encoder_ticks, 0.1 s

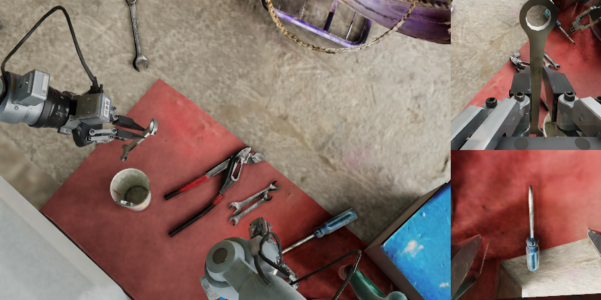R joints -10 42 -88 106 -61 -25 -57, 306 -233 83, 35 -14 -93, 35 94 -1, 101. L joints -18 -17 115 -133 -56 -4 -22, 271 83 299, 46 -61 -64, -77 -63 6, 12. Camera 162 -209 1362, 17 15 -97, 66 -75 0
1936,2522,1045,3259,1355,1761,1402,101,1838,1860,3354,532,1411,2008,1793,12

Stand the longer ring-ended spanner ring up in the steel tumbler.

1936,2522,1045,3259,1355,1761,1402,101,1896,1899,3372,534,1552,1910,1805,0
